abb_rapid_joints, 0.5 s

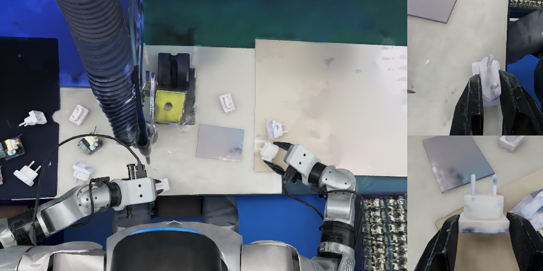R joints 15 -44 -10 8 16 -10 68, 184 -230 34, 42 68 -60, 85 -53 -1, 43. L joints -5 74 -50 -45 -24 20 -18, 111 38 41, 10 -76 -64, -99 -14 1, 12. Camera 142 -4 857, 10 -8 -99, -1 -100 8
T_ROB_R: MoveAbsJ [15.3,-43.7,-9.9,8.1,16.0,-9.8,68.4], vmax, fine, tool0;
T_ROB_R: g_MoveTo 42.6;
T_ROB_L: MoveAbsJ [-4.8,73.7,-50.4,-45.0,-23.8,19.8,-18.0], vmax, fine, tool0;
T_ROB_L: g_MoveTo 12.4;

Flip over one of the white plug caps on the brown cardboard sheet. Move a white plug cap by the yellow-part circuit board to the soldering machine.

T_ROB_R: MoveAbsJ [10.8,-39.7,-9.9,21.1,18.6,-21.0,74.8], vmax, fine, tool0;
T_ROB_R: g_MoveTo 0.0;
T_ROB_L: MoveAbsJ [-2.9,71.7,-52.0,-44.2,-21.7,20.0,-15.1], vmax, fine, tool0;
T_ROB_L: g_MoveTo 0.0;
